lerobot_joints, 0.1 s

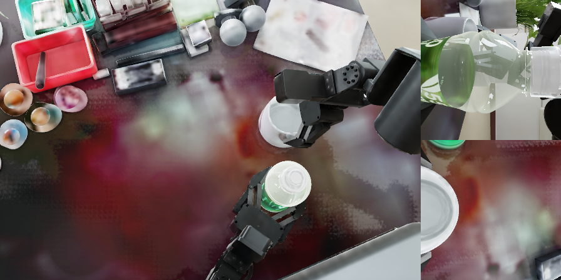R joints 1 -46 28 -123 8 48 54, 322 -161 61, 12 48 -87, 97 -26 0, 90. L joints 23 21 -45 -99 -8 -14 -4, 205 -111 81, 57 -81 -17, -82 -57 0, 63. Camera 160 47 874, 20 -7 -98, -35 -94 0
{"right_j1.pos": 0.8, "right_j2.pos": -45.6, "right_j3.pos": 28.4, "right_j4.pos": -123.0, "right_j5.pos": 8.0, "right_j6.pos": 47.7, "right_j7.pos": 53.6, "right_grip.pos": 85, "left_j1.pos": 22.6, "left_j2.pos": 20.7, "left_j3.pos": -44.7, "left_j4.pos": -99.2, "left_j5.pos": -7.6, "left_j6.pos": -13.7, "left_j7.pos": -3.8, "left_grip.pos": 59}

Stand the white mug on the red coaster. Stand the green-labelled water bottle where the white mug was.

{"right_j1.pos": 0.6, "right_j2.pos": -45.5, "right_j3.pos": 28.5, "right_j4.pos": -122.9, "right_j5.pos": 8.2, "right_j6.pos": 47.7, "right_j7.pos": 53.6, "right_grip.pos": 100, "left_j1.pos": 22.4, "left_j2.pos": 20.8, "left_j3.pos": -44.8, "left_j4.pos": -99.2, "left_j5.pos": -7.5, "left_j6.pos": -13.7, "left_j7.pos": -3.7, "left_grip.pos": 20}
